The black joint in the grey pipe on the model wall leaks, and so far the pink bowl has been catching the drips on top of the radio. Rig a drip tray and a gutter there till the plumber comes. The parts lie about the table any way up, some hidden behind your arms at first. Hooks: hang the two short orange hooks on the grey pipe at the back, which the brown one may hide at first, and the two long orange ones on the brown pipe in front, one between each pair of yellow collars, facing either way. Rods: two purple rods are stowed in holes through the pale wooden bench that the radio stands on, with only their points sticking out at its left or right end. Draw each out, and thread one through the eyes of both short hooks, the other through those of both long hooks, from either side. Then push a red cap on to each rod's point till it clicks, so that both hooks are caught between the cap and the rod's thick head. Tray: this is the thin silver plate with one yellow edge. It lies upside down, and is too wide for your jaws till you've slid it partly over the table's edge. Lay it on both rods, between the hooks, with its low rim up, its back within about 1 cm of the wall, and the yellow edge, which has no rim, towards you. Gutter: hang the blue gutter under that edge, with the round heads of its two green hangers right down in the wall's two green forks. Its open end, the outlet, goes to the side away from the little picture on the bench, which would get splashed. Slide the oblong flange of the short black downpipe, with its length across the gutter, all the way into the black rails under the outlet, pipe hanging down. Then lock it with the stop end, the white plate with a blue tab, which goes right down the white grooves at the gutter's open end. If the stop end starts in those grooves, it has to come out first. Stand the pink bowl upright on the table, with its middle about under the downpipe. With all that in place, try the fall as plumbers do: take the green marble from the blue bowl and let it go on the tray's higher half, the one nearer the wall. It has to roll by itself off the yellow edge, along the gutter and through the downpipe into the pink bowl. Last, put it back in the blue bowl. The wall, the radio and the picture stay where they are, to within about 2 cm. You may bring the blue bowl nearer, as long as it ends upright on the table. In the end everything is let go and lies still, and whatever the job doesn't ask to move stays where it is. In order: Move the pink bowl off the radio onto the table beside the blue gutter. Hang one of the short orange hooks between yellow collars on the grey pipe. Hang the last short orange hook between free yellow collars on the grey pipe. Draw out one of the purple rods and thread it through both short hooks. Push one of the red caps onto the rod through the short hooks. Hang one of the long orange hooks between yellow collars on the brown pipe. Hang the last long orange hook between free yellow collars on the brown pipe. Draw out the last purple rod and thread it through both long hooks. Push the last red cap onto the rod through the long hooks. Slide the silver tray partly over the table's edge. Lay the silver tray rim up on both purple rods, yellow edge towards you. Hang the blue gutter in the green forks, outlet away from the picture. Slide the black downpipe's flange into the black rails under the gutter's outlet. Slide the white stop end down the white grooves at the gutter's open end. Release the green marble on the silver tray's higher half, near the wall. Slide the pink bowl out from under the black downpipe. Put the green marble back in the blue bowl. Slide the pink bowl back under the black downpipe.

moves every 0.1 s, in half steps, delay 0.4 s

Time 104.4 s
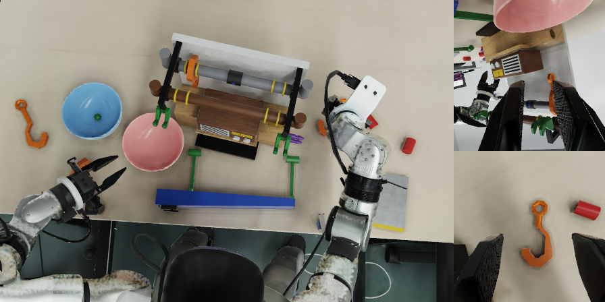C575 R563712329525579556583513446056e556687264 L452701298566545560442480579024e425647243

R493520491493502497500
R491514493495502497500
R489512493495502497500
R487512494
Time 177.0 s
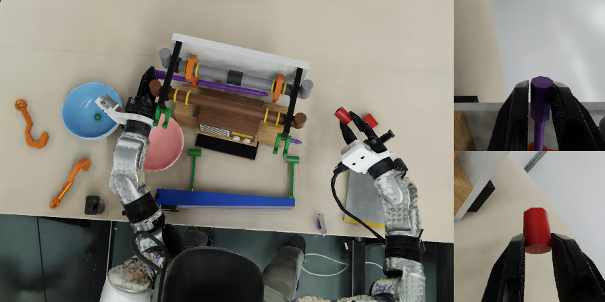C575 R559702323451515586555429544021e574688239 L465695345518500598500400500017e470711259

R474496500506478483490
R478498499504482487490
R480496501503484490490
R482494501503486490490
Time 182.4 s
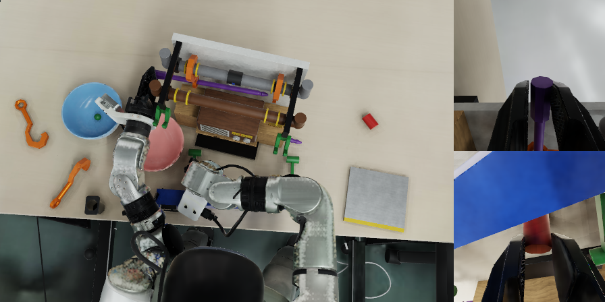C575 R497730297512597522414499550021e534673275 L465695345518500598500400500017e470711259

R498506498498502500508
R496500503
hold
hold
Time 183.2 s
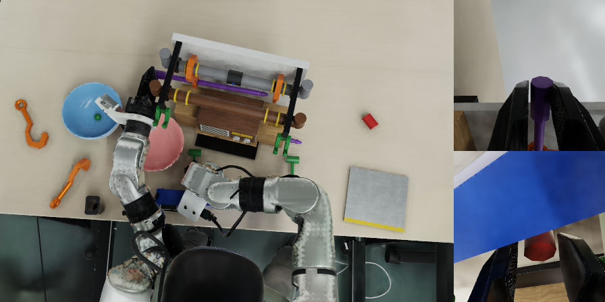C575 R497732296511597520414499551032e533674275 L465695345518500598500400500017e470711259

R498484498
R497466494
R499446494500502502500
R501436494499506504500
R502442500494516513500e516450502
R503452508489522522500e524456501
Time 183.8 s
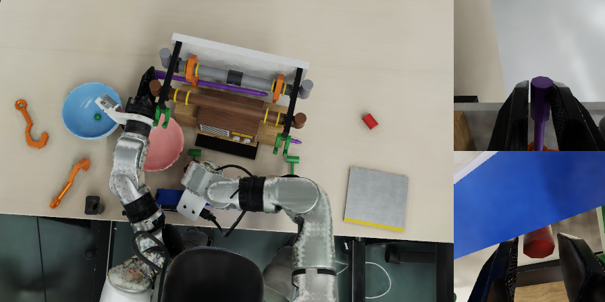C575 R496730297511597521414499551032e534672275 L465695345518500598500400500017e470711259

R489464508486524532500
R472470504487522538500
R454474503490518542500
R450476505490518544500
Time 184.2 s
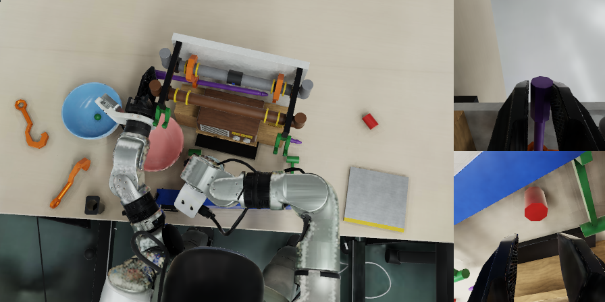C575 R498720297508598518419496558032e536667276 L465695345518500598500400500017e470711259

R446482504490516544500
R444486502490516544500
R448490501488518544500
R452494501488518542500
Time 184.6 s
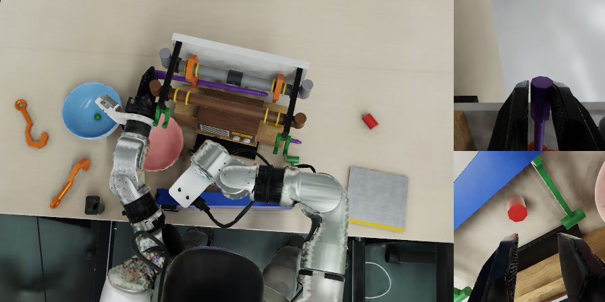C575 R491716297486598510429483568032e539667275 L465695345518500598500400500017e470711259

R460498502486520540500
R466502503483522537500
R478506503480522533500
R488508504480520529500
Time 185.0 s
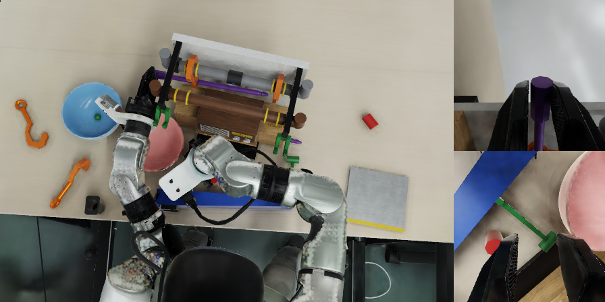C575 R483716297462592506444472578032e540673275 L465695345518500598500400500017e470711259

R498510502481518523500
R504510501483516521500
R510512501482514517500
R516512500482514517500
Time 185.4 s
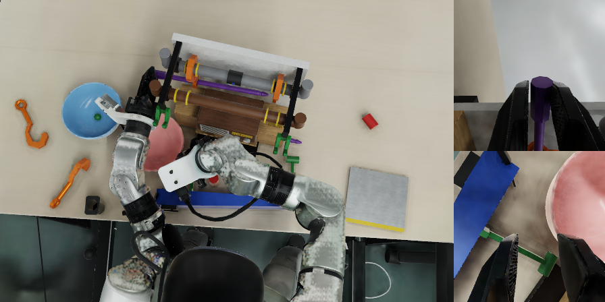C575 R479718297445584501461473588032e542680273 L465695345518500598500400500017e470711259

R524512497480514515500
R531514493480514515500
R533508491480508513500
R533502489483504510500
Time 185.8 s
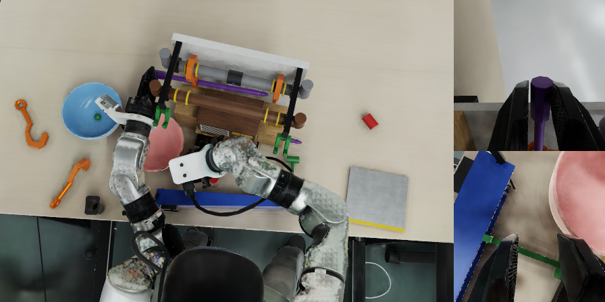C575 R481722297437578498473481594032e545685270 L465695345518500598500400500017e470711259

R527496490487502508500
R517496492491500505500
R511492490493498505500
R511492490495496505500
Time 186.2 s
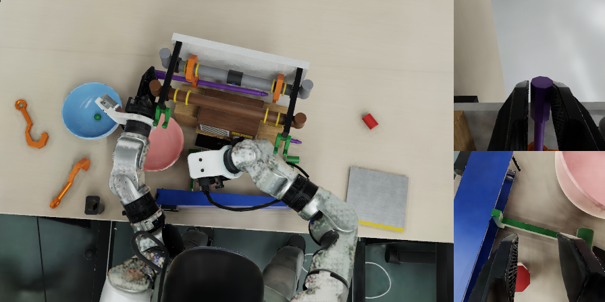C575 R488725296432573494482491598032e550688267 L465695345518500598500400500017e470711259

R513492490494496503500
R511492490496496503500
R511492490494496503500
R513490492495496505500
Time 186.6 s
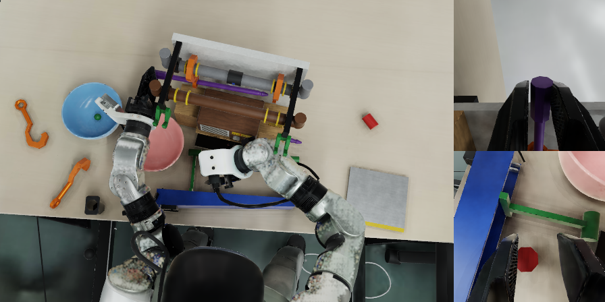C575 R491725295431572491483496599032e553688266 L465695345518500598500400500017e470711259

R507492493
R501494496
R497494496
R497494496
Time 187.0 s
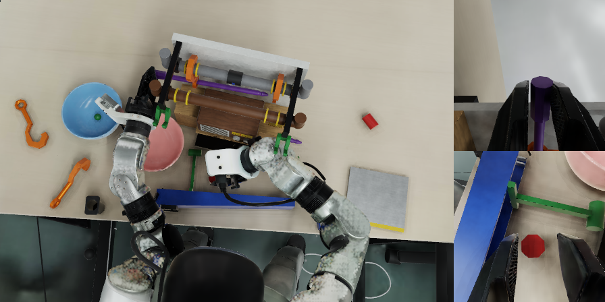C575 R494724294431571488482499598032e554688265 L465695345518500598500400500017e470711259

R497496496
R497496496
R498496498
hold
hold
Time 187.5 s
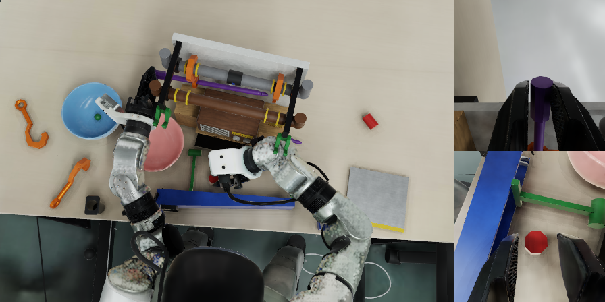C575 R495724294430570487482500598032e555688265 L465695345518500598500400500017e470711259

hold
R505510503
R511520505
R513528504
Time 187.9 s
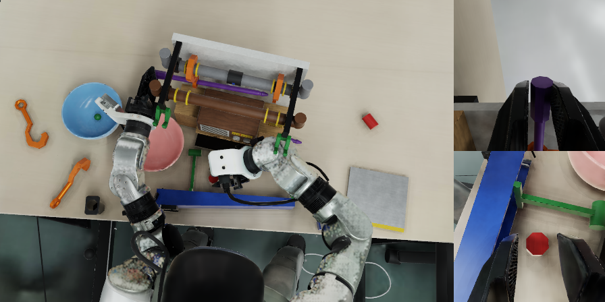C575 R494724294430570487481500598032e555688264 L465695345518500598500400500017e470711259

R510526503
R508520501
R500516498
R493516495
R489518495
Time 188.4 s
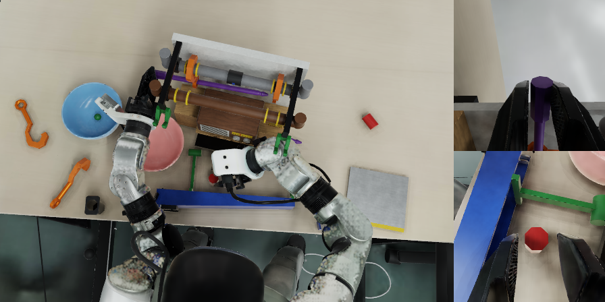C575 R496726294428569487482500598032e555689264 L465695345518500598500400500017e470711259

R489520495
R493518497
R498512498
R500508498
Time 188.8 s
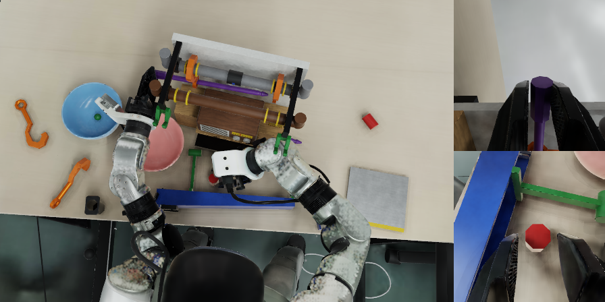C575 R495728294428568486480500598032e555690264 L465695345518500598500400500017e470711259

R500508498499500496478
R502508498499500496478
R502506498500500498488
R502506498500500498490
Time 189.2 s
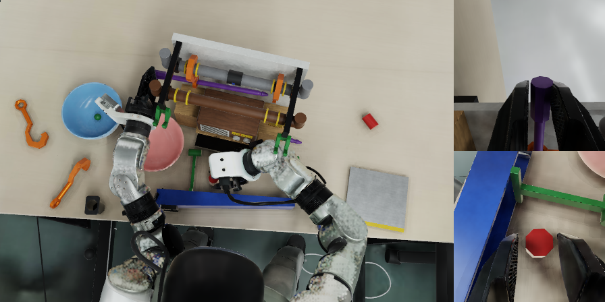C575 R494729294429569486481500598032e554690264 L465695345518500598500400500017e470711259

R502506498500500498490
R502506498500500498490
R502506498
R502506500
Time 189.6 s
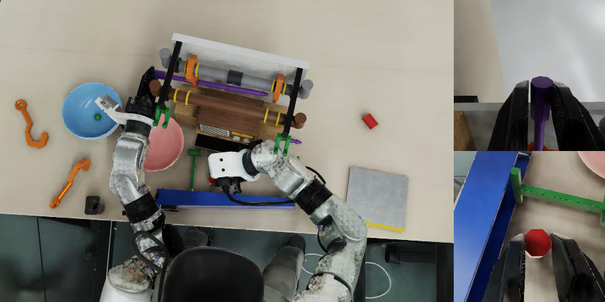C575 R493729294429569486480499598021e554690264 L465695345518500598500400500016e470711259

R502506500
R502506500
R504506499
R504506499
R504506497
R504506497
R502480500
R500456500500500500490
R502454500505504503490
R502462500508508511490
R506476501508512511490
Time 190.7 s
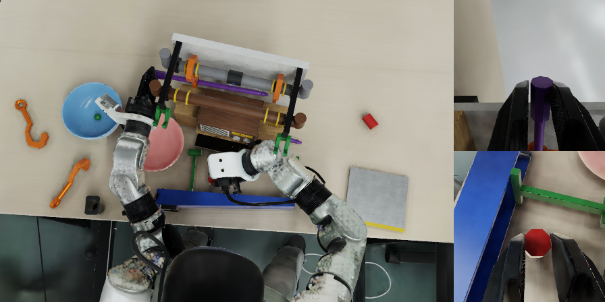C575 R494729294429570486481500598021e554690264 L465695345518500598500400500016e470711259

R508482501510512511490
R508482501510512513490
R508482501512514512490
R508482503512516512490
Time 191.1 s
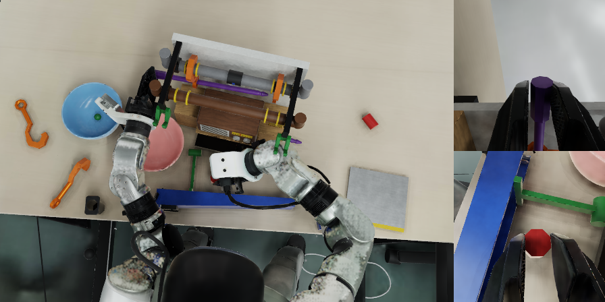C575 R495725293429569491484497599021e557689262 L465695345518500598500400500016e470711259

R513480504514518512490
R515480504514520512490
R515480504516522512490
R517478504518524512490
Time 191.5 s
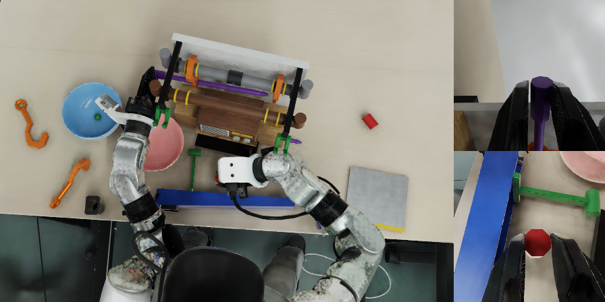C575 R498724293425566502493490599021e562690258 L465695345518500598500400500016e470711259

R521478503518528512490
R523476503520530513490
R523476505520530513490
R525476505522532511490
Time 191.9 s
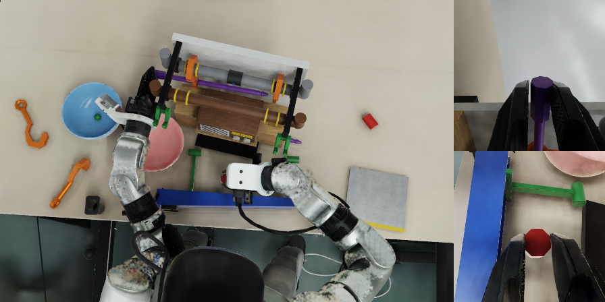C575 R501723293423561517508482598021e566692251 L465695345518500598500400500016e470711259

R525474506522534509490
R529476506521536507490
R531476506521536507490
R535476505521538505490
